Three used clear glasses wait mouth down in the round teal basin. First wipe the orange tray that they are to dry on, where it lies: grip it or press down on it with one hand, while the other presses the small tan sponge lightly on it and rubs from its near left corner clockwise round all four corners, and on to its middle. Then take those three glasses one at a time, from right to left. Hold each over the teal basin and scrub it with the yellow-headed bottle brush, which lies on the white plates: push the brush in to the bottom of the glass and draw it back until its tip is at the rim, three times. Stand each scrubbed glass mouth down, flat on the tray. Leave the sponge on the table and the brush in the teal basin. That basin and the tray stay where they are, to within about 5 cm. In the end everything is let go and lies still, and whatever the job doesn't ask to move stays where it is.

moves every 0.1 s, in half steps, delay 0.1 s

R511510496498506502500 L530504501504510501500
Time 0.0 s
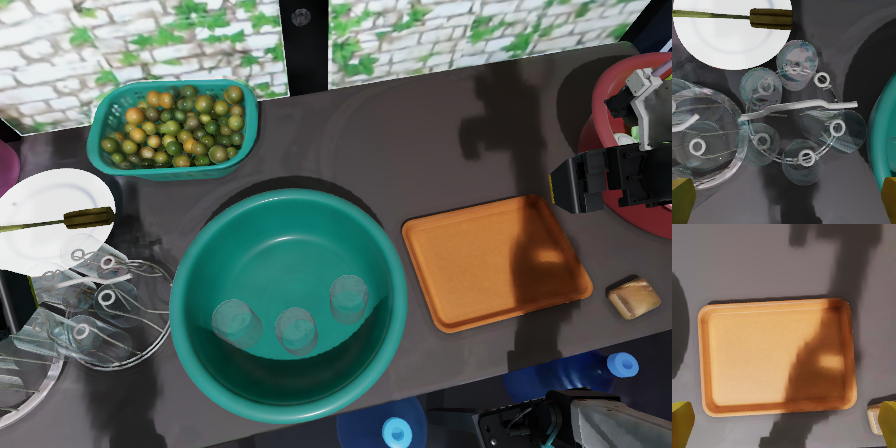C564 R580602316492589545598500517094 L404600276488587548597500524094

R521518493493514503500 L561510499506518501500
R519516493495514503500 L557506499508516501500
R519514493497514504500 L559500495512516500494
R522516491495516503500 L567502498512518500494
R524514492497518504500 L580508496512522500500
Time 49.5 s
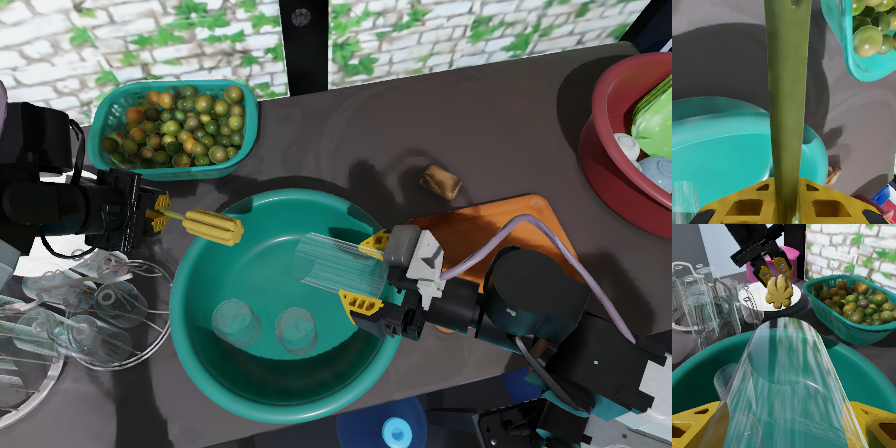C564 R502607288410522538539502592058 L438623316528585545517450585007

R500496500 L508474501507500497495
L503490505
L499494506
L499494506
L497494506
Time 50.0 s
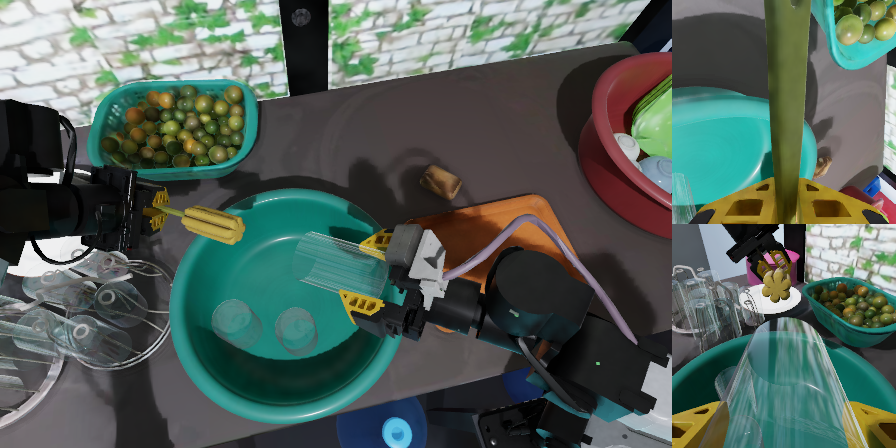C564 R502606288410521538539503592058 L440619315530583548517446583007

L497496504
hold
L498504502
L498506502
L498506500
L498506500
L498506500
L500506500
L500506500
L500506500
L500504500
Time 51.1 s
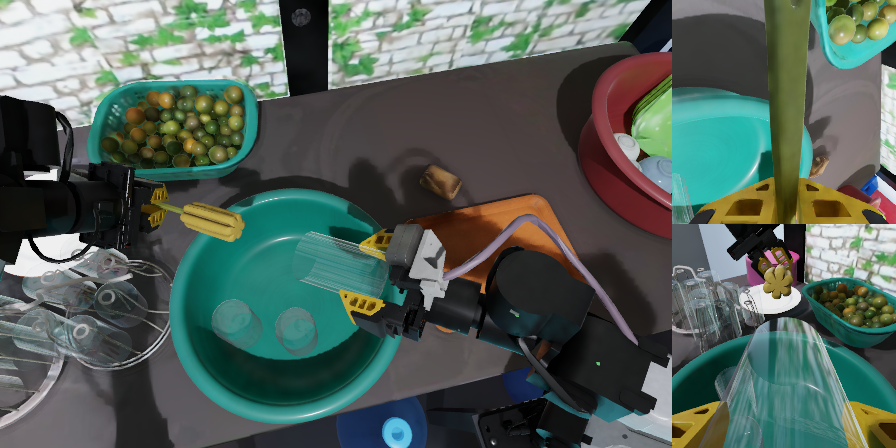C564 R502606288410521538539503592058 L440618316530582549517445582007

hold
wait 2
L517516495
L536532491
L557548483
L566548470
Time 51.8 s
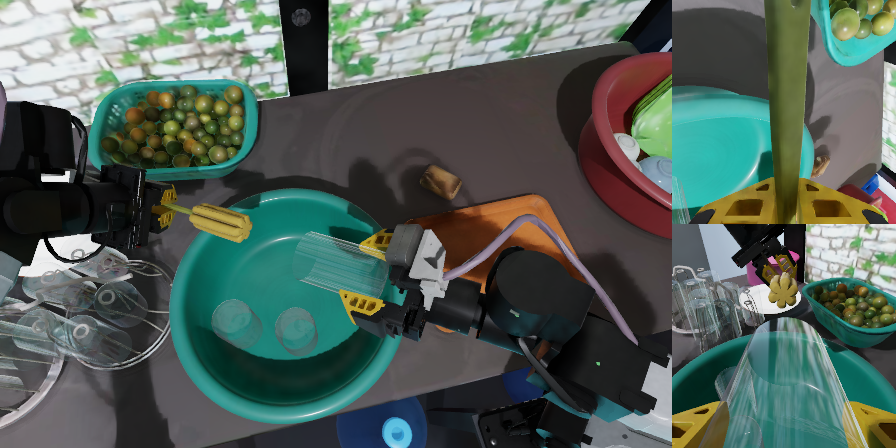C564 R502606288410521538539503592058 L443622317531582548517446582007

L560522467
L554500468502492502495
L552484468504492503495
L554478466504492503495
L561474463504492503495
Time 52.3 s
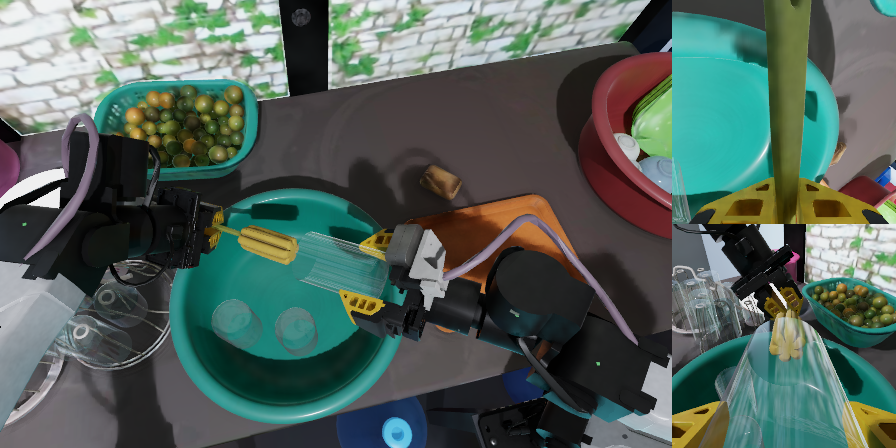C564 R502606288410521538539503592058 L458627312533583545519448583007

L563472461504492503495
L563470459504492503495
L539476470503490505495
L539470472506490503495
L547466471506490503495
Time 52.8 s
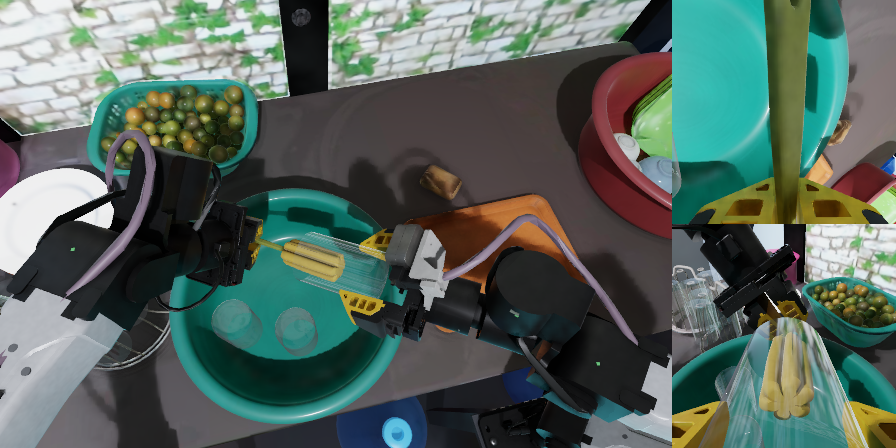C564 R503606288410521538539503592058 L473624305532583545518448584007

L566460464506494503495
R500496500 L549462471508494503495
L531468483508492501495
L518474489506490503495
L498482498506494501495
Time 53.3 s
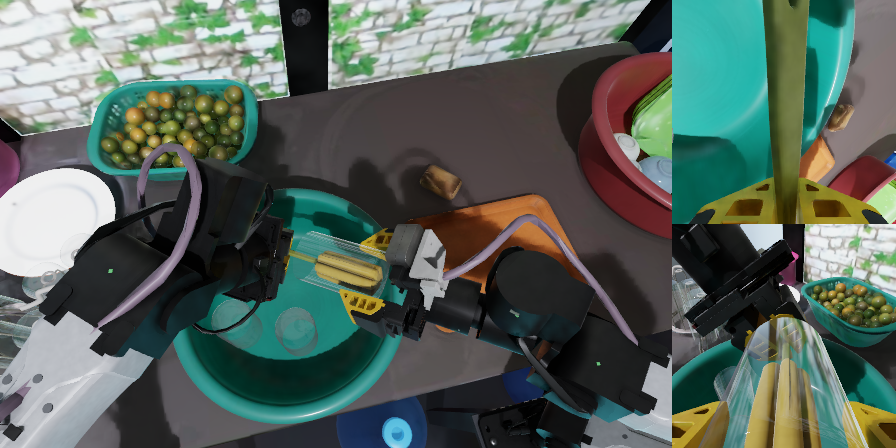C564 R503606288410521539540503592058 L483621300531584545518448584006

L483490507506496499495
L457502517506498499495
L437510526
L419520526
L417518523504506503495
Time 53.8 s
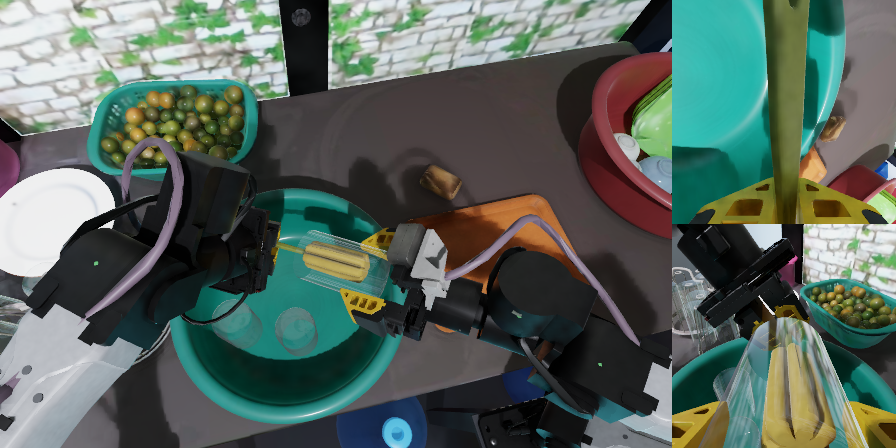C564 R503606288410521539540502592058 L478622304530583547515448584006

L417518523504506503495
L419518524506508503495
L445518514504510503495
L465518507502510502495
L501512494502510502495
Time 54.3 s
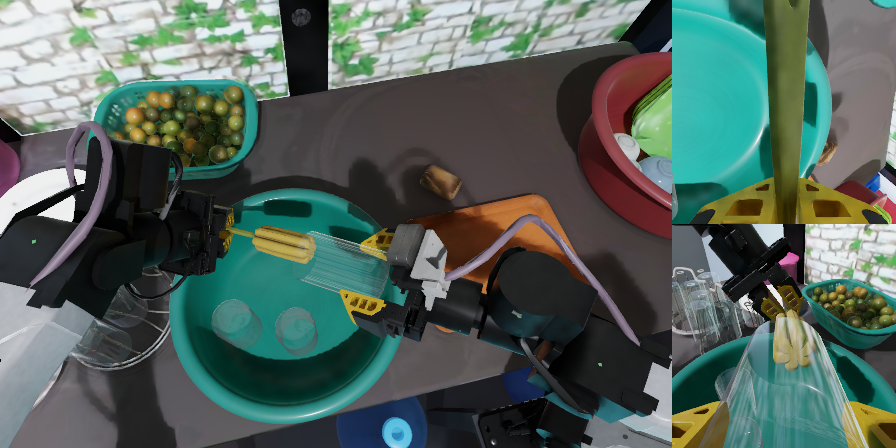C564 R503606288410521538539503592058 L462624310529583549514446583006

L523508485500506502495
L549500473
L566490466
L571482461
L564474464504494503495
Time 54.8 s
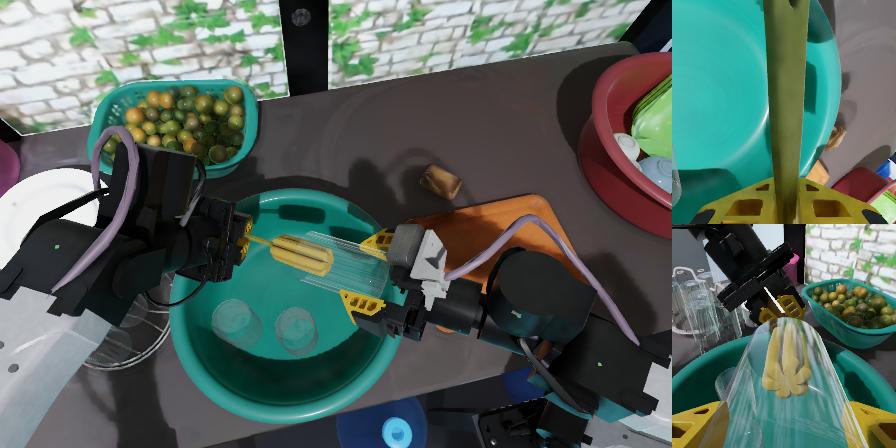C564 R503606288410521538539503592058 L471624306532583545518448583006

L564462468506492503495
R500496502 L564458468508492503495
R500494502 L546462477508492501495
R500496500 L524470488508490501495
L498482500506492499495
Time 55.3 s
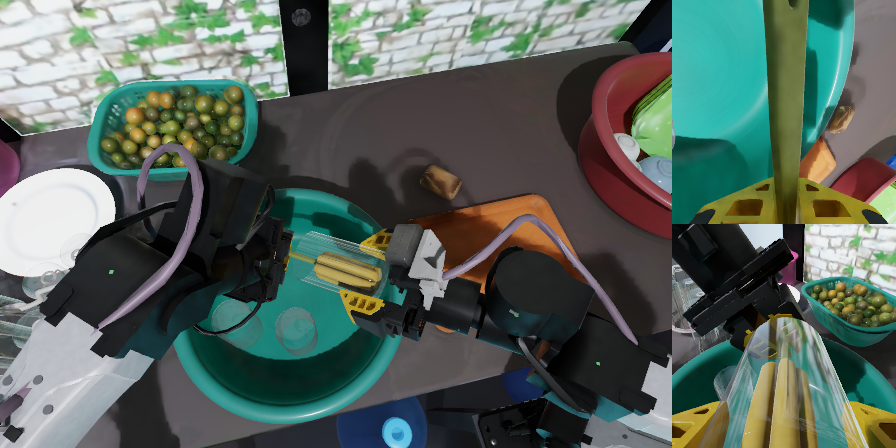C564 R503607288410522538540503592058 L483621300530584545519448583006

L483488507507496497495
R498496498 L459496518505498497495
L437504525
L421516528
R502504500 L419520524504506501495
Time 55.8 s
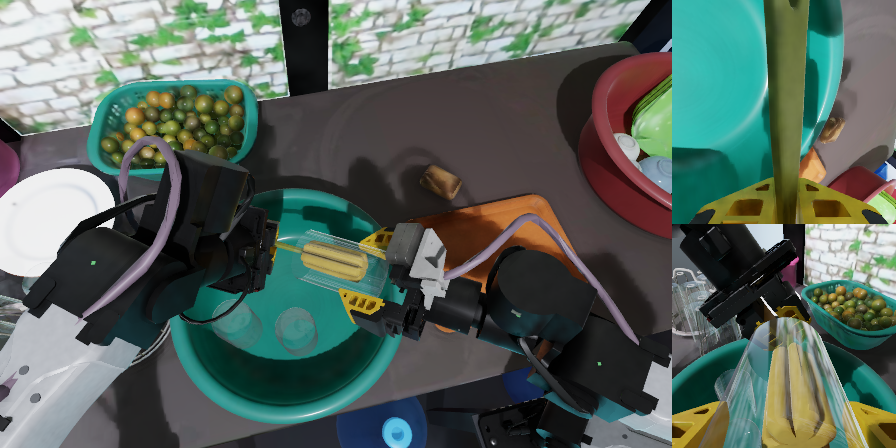C564 R502605288410520538539502592058 L477621304529583547514448584006

R502506500 L422520522506508503495
R502506500 L424520520506508503495
R502504500 L445516514504510503495
R502506500 L463514506502510502495
R502506500 L499508494502510502495
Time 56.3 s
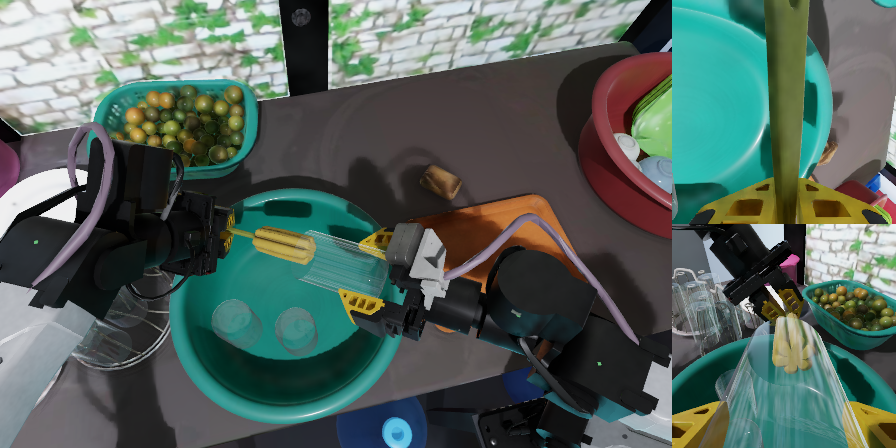C564 R502605288410520538539502592058 L462624310529583548513446583006

R502506500 L523504485502508502495
R502504500 L549496473
R502506500 L568490466
R502504500 L573482461
R502504500 L565472462502492502495
